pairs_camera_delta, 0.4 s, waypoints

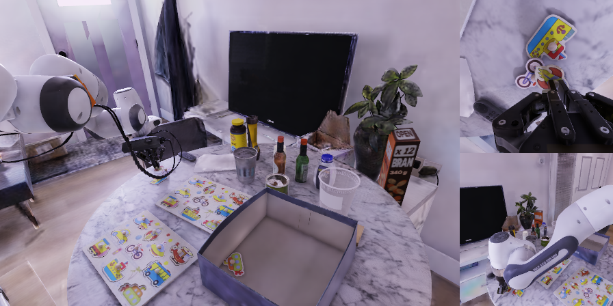R -318 50 1117, 18 79 58, -98 18 5, 11. Camera 599, -6 -88 -48

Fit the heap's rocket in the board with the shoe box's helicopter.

position x=+57 y=-18 z=-78 rotation rx=+1.1 ry=+16.9 rz=+11.4 grip=-11
